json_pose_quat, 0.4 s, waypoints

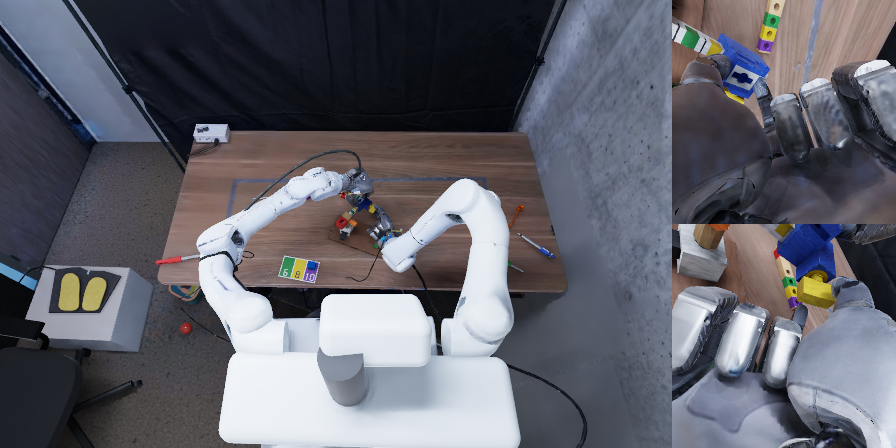R 562 -78 104, 85 52 2, -3 1 100, 33, tips -53 -144 239, -50 -187 240, -25 -147 137, -3 -149 133, 15 -155 126. L 582 -17 140, 20 20 -96, 74 -67 1, 25, tips -71 149 226, -72 185 227, -35 153 129, -16 156 127, 5 164 120. Camera -160 41 1321, 48 2 -88, -1 -100 -2
{"right": {"position": [0.562, -0.078, 0.104], "rotation": [0.358, 0.334, 0.614, 0.618], "gripper": 0.033, "thumb": [-0.053, -0.144, 0.239], "index": [-0.050, -0.187, 0.240], "middle": [-0.025, -0.147, 0.137], "ring": [-0.003, -0.149, 0.133], "little": [0.015, -0.155, 0.126]}, "left": {"position": [0.582, -0.017, 0.140], "rotation": [0.050, -0.905, -0.401, -0.131], "gripper": 0.025, "thumb": [-0.071, 0.149, 0.226], "index": [-0.072, 0.185, 0.227], "middle": [-0.035, 0.153, 0.129], "ring": [-0.016, 0.156, 0.127], "little": [0.005, 0.164, 0.120]}}

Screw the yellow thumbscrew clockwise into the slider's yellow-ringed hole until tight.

{"right": {"position": [0.560, -0.076, 0.102], "rotation": [0.381, 0.310, 0.618, 0.613], "gripper": 0.028, "thumb": [-0.052, -0.146, 0.239], "index": [-0.049, -0.184, 0.239]}, "left": {"position": [0.581, -0.021, 0.140], "rotation": [0.049, -0.907, -0.399, -0.128], "gripper": 0.000}}
